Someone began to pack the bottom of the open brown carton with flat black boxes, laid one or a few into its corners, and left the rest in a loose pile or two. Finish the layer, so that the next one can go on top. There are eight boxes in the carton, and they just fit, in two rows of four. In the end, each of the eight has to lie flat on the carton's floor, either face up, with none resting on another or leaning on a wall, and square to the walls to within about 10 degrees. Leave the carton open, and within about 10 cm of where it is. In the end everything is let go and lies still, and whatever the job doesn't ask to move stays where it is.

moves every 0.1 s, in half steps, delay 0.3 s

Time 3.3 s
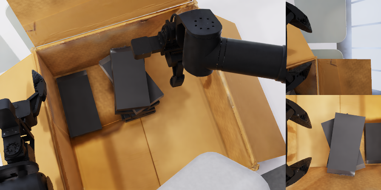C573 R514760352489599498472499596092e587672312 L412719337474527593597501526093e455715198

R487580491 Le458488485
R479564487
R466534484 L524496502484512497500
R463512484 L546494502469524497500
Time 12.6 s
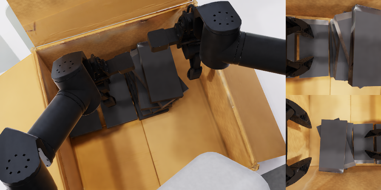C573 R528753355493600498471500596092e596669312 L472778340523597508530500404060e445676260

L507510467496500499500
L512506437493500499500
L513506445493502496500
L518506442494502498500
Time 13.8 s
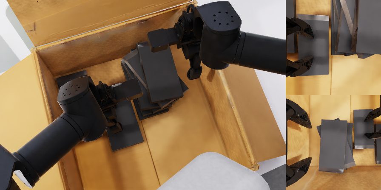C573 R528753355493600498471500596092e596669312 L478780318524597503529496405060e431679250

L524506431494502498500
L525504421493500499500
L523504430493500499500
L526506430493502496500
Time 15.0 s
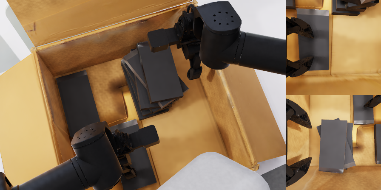C573 R528753355493600498471500596092e596669312 L489780283524597497529490405060e423686236

L497468485
L478452513509500502500
L465444535517498504500
L465448535517498504500
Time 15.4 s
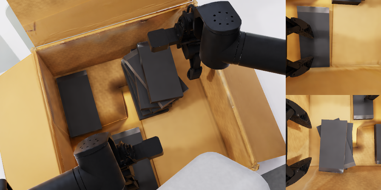C573 R528753355493600498471500596092e596669312 L491778275523597494529487405060e422687233

L467456532516500503500
L482474518509500502500
L494494508
L502504504
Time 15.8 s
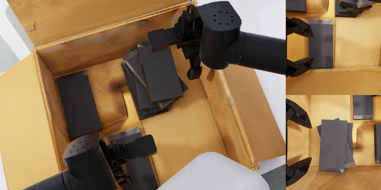C573 R528753355493600498471500596092e596669312 L485768279521598503529497404060e417683231

L502506501
L500500500
L500500500
hold
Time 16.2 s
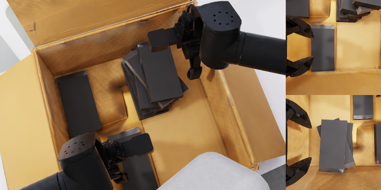C573 R528753355493600498471500596092e596669312 L483767281520598506530500405060e416681231

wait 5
R508532506501500498500
R514564512503500497500
R516588506
R509594502
R506594500
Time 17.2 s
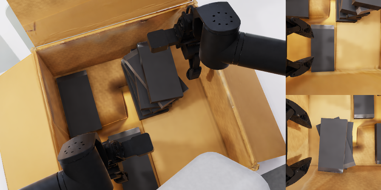C573 R528756357493600499470499596092e595670311 L483767281520598506530500404060e416681231

R504592501
R485562495496502505500
R468534488495502512500
R458512488496500517500
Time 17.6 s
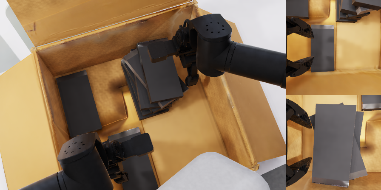C573 R528775358494600499470499595092e591677309 L483767281520598506530500404060e416681231

R459506486494500516500
R458502488494502516500
R456500486493502518500
R453502484495500512500
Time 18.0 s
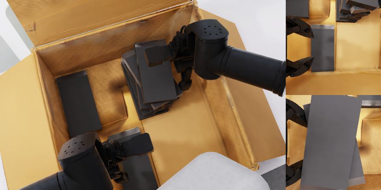C573 R521781355485599496470500595092e588681307 L483767281520598506530500404060e416681231

R449504483498500506500
R439502479
R440502481
R442500482
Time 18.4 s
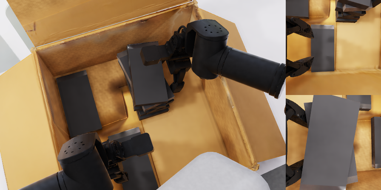C573 R512781353476597492471500596092e585683306 L483767281520598506530500404060e416681231

R443500483502500501500
R445500485
R446502483
R452502485501500498500
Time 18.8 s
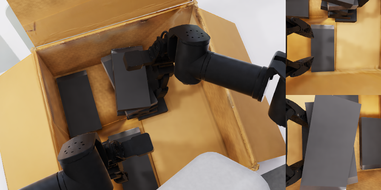C573 R500781348474596491470501596092e577685305 L483767281520598506530500404060e416681231

R461502488502500494500
R465502489504500493500
R461502488502500494500
R475502492
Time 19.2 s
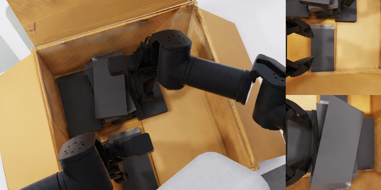C573 R489781345475597492471500596092e568686304 L483767281520598506530500404060e416681231

R493500499
R520486507501500498484
R538474511501500496484
R553476518502500494470
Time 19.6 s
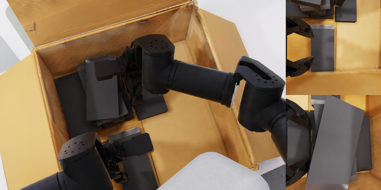C573 R483781343478597493471500596092e561686303 L483767281520598506530500404060e416681231

R553484518504500495477
R533494510503500497486
R513500503501500498495
R503502497
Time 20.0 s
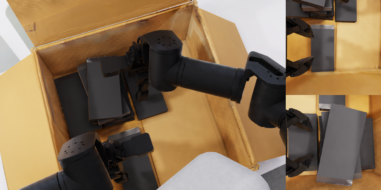C573 R490777345480598494470500596069e566684305 L483767281520598506530500404060e416681231

R504504498
R503504500
R504504501
R504502501
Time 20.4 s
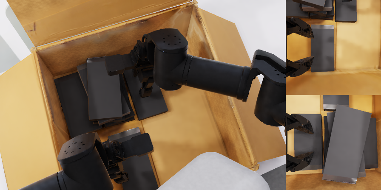C573 R493776346481598495470500596060e569684306 L483767281520598506530500404060e416681231

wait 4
R502508501
R500520500
R500524500
R497518497
R498510499
R498506499
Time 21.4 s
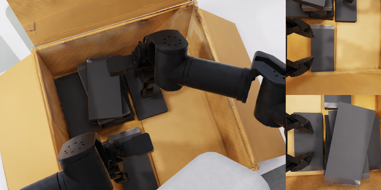C573 R494779346482598495471500596060e569685305 L483767281520598506530500404060e416681231

R519502477496500499500
R542500457494500498500
R533502465494500498500
R532504462
